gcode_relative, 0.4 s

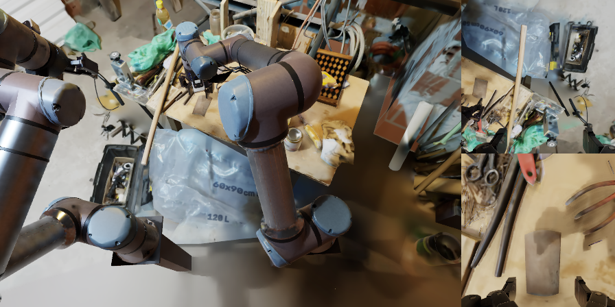R 574 84 88, -1 0 -100, -32 -95 0, 70. L 372 371 426, 47 1 -88, 0 100 1, 88. Camera -177 -30 962, 47 -1 -89, -5 -100 -2

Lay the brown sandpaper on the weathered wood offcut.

T1 G91 G1 X0.6 Y1.6 Z-46.7
T2 G91 G1 X0.0 Y0.0 Z0.0 A0.0 B0.0 C0.0 S87.6
